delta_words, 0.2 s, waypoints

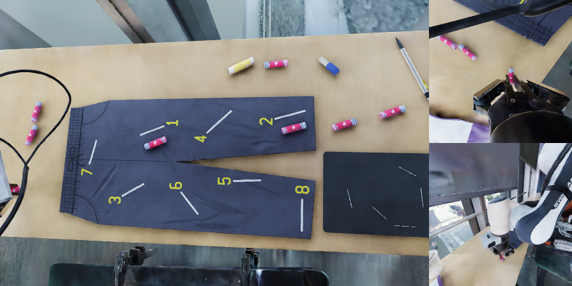R -609 822 53, -1 100 2, 36 2 -93, 13. Camera 850, -17 97 18, 99 17 0

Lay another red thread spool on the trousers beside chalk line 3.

R right 7 up 10 near 8 tipnear 1 tipright 1 close 13
